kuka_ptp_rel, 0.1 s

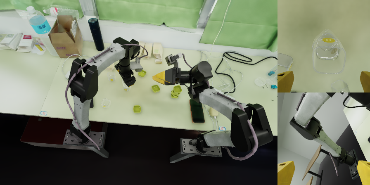R joints 23 78 39 52 -73 74, 226 -39 293, -11 99 7, 47 12 -88, 79. L joints -30 116 102 -78 1 26, 330 120 105, -4 2 -100, -83 -56 2, 81. Camera -161 25 852, 48 1 -88, 7 -100 2

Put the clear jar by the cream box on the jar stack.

R: GRIP(78.7)
L: PTP_REL {A1 1.31, A2 0.12, A3 0.56, A4 -0.27, A5 0.02, A6 -2.75}
L: GRIP(81.3)
